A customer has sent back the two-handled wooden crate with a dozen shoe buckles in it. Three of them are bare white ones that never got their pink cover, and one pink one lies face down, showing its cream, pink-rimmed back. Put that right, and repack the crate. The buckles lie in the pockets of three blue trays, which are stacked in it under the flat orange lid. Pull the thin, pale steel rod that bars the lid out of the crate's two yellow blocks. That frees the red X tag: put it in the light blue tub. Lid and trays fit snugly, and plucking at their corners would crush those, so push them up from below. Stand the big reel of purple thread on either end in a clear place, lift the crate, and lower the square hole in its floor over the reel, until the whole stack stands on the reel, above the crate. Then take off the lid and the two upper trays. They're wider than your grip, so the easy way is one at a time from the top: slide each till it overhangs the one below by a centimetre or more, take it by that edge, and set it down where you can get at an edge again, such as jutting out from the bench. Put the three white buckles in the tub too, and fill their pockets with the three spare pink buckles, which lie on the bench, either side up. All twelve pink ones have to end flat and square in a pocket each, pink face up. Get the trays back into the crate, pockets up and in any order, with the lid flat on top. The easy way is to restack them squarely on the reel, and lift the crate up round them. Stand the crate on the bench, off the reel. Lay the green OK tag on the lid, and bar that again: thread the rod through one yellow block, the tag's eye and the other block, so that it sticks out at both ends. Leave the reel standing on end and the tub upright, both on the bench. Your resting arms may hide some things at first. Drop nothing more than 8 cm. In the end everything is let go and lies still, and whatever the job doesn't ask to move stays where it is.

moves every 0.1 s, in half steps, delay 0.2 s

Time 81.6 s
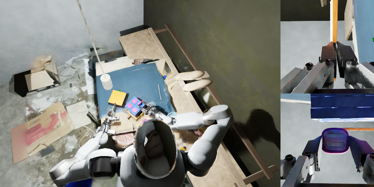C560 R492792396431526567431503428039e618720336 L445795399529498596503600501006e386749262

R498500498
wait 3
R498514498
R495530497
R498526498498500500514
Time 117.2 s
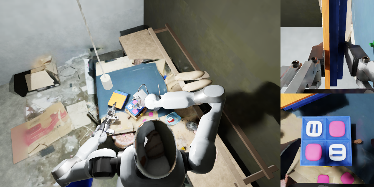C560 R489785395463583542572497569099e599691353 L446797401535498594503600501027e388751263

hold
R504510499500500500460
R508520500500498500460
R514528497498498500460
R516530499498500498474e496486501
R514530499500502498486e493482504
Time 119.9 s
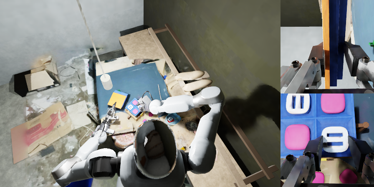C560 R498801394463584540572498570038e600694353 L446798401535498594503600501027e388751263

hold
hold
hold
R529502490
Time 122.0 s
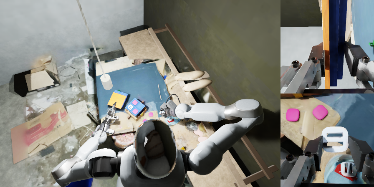C560 R543802377466588533571501571038e634682322 L446798401535498594503600501027e388751263

R569508480495502497490
R547506482e516486466
R536502487e511484473
R536502487
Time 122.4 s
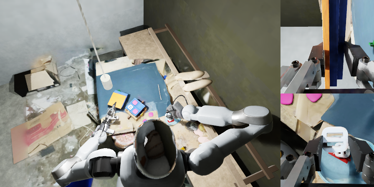C560 R553803373467589531571501571038e639681313 L446798401535498594503600501027e388751263

R534504487498500500490
R527502491
R524502495e502486489
R520502496500500498490e499482496
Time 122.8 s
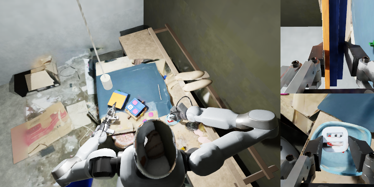C560 R558804371467589530570502571038e641680309 L446798401535498594503600501027e388751263

R518502496
R515502495
R515502495
R515500495498500498490e499486496
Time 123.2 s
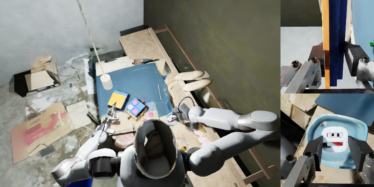C560 R562804370468590530570502571038e642678307 L446798401535498594503600501027e388751263

R510500498e493482506
R505500503
hold
hold
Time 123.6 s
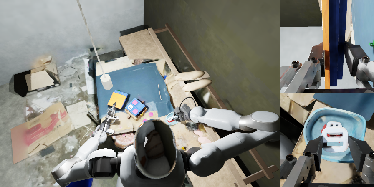C560 R564805369468590529570502571038e642677306 L446798401535498594503600501027e388751263

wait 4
R502524498
R502544498
R505552495
R504530497
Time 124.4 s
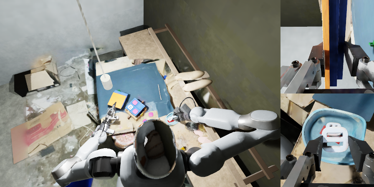C560 R564809369468590529570502571038e641677309 L446798401535498594503600501027e388751263

R504524499
R500526500
R502528500
R502522498
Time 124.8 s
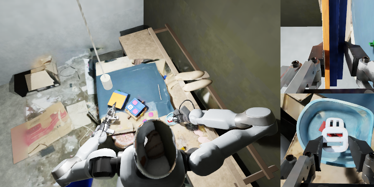C560 R564814369468590529570502571038e639679313 L446798401535498594503600501027e388751263

R502518500
R502516500
R500516500
R500516500
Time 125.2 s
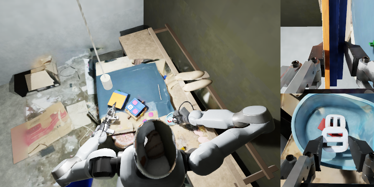C560 R565818368468590529570502571038e638681316 L446798401535498594503600501027e388751263

R500512500
R502506500500500500514
R500502500500500500510
R500500500500500500508
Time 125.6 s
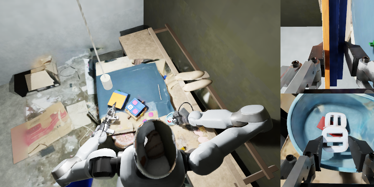C560 R565820369468590529570502571038e637682317 L446798401535498594503600501027e388751263

hold
hold
hold
hold
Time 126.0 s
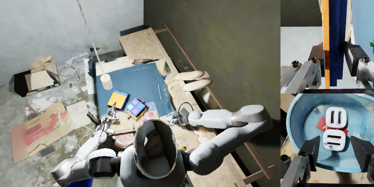C560 R565820369468590529570502571046e638682317 L446798401535498594503600501027e388751263

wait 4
R507460493
R514420487
R476422493505502503524
R442448495505504503524
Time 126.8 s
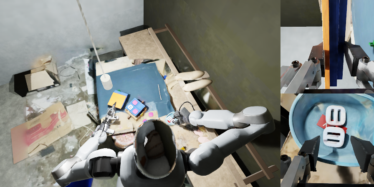C560 R566811367469590529571502571049e639680313 L446798401535498594503600501027e388751263

R445474491503502504518
R442488495502502502505
R434498497502504502500
R422498497503500504500
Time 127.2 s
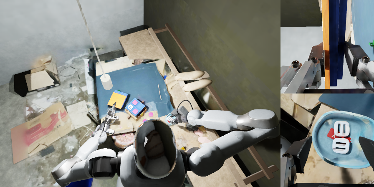C560 R556807367469589533573501568070e638678314 L446798401535498594503600501027e388751263

R425500495503502504500
R424500497504504501500
R425500495
R424504495503502504500e459530557
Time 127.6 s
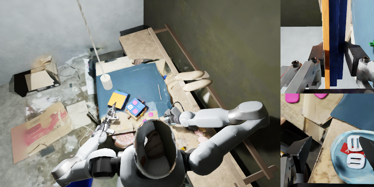C560 R543807368469588536575500566070e632681324 L446798401535498594503600501027e388751263

R424506499505504503500e456536556
R428510496
R428516496503502504500
R433524501505504503500
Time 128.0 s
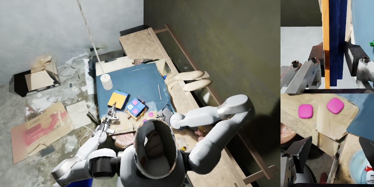C560 R529808367468587538576500564070e623687336 L446798401535498594503600501027e388751263

R440526498
R461516498
R470514502502502502500
R472518502
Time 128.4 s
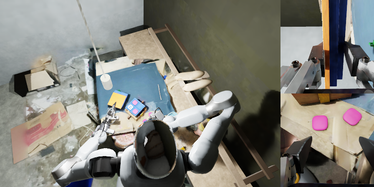C560 R517812367468585541578499563070e613694345 L446798401535498594503600501027e388751263

R473520497
R478514500500502500500
R482510502
R484508501
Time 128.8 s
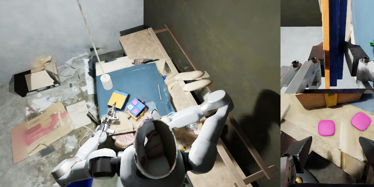C560 R513815367468585542578499562070e608697348 L446798401535498594503600501027e388751263

R486510501502502500500
R486510501e489520504
R485508499e491518504
R490506500
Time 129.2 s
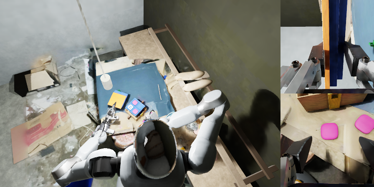C560 R510817367468585542579499561070e605700350 L446798401535498594503600501027e388751263

R494504501
hold
hold
hold
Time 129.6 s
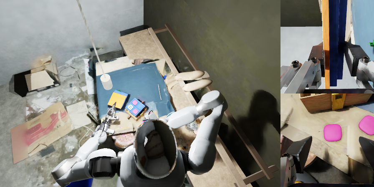C560 R509817367468585543579499561070e604702350 L446798401535498594503600501027e388751263

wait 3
R495522505502498500486
R490546512504496497486
R491562514503494495490
R491562516503494493500
